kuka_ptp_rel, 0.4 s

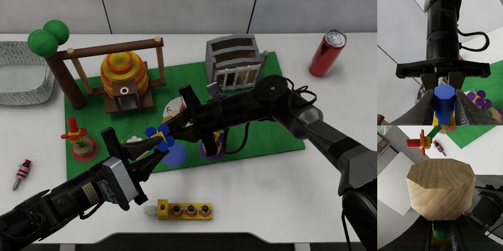R joints 27 107 -72 72 59 25, 291 39 215, -9 88 -47, -67 -40 -62, 15. L joints -40 65 -23 23 -31 24, 235 49 269, 60 -78 -18, -68 -38 -63, 17. Camera -1 -8 889, 41 1 -91, 2 -100 0

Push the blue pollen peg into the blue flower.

R: PTP_REL {A1 0.02, A2 -0.01, A3 0.07, A4 0.06, A5 -0.09, A6 -0.08}
R: GRIP(0.0)
L: PTP_REL {A1 2.55, A2 2.13, A3 0.83, A4 2.40, A5 -3.54, A6 -0.92}
L: GRIP(0.0)
